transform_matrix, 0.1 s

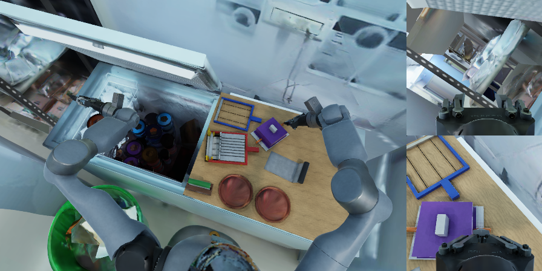R 725 -158 83, 26 38 -89, 81 -59 -1, 0. L 478 819 190, 11 99 -6, 56 -11 -82, 56. Camera 104 57 1068, 39 14 -91, 33 -95 0
right matrix: 0.524 0.810 0.264 0.725 0.716 -0.587 0.379 -0.158 0.462 -0.009 -0.887 0.083; gripper: 0.000
left matrix: 0.823 0.557 0.114 0.478 -0.060 -0.114 0.992 0.819 0.565 -0.823 -0.061 0.190; gripper: 0.056

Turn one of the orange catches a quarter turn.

right matrix: 0.520 0.810 0.271 0.729 0.715 -0.586 0.381 -0.165 0.468 -0.004 -0.884 0.071
left matrix: 0.867 0.479 0.137 0.475 -0.122 -0.064 0.991 0.820 0.483 -0.876 0.003 0.223; gripper: 0.050
